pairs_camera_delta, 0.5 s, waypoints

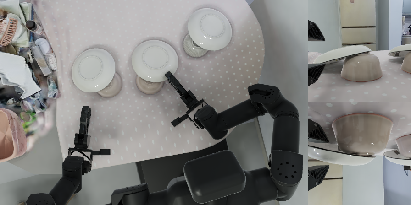R 62 -118 1478, -63 -76 16, -8 -13 -99, 43. L -289 28 1457, 11 -98 17, -2 17 98, 43. Camera 1540, 0 -4 -100

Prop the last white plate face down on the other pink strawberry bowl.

R: position x=+34 y=+43 z=-9 rotation rx=-0.4 ry=+0.1 rz=-0.2 grip=+1 | L: position x=+0 y=+0 z=+0 rotation rx=+0.1 ry=+0.0 rz=+0.0 grip=+1
